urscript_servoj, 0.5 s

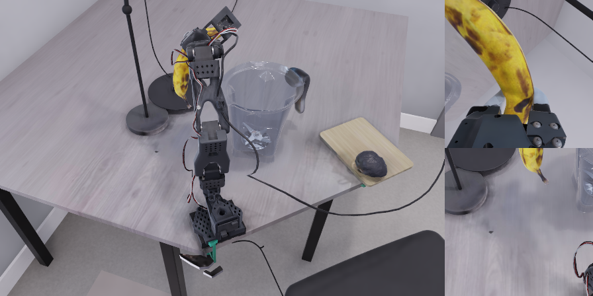R joints 12 -14 -35 76 40, 246 -54 290, 85 -20 -48, 51 51 69, 24. Camera -449 163 742, 63 -25 -73, -37 -93 0
servoj([0.2140, -0.2398, -0.6105, 1.3345, 0.7014])
rq_move(203)

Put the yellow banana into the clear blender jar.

servoj([0.3661, -0.1871, -0.9370, 1.3079, 0.7851])
rq_move(225)
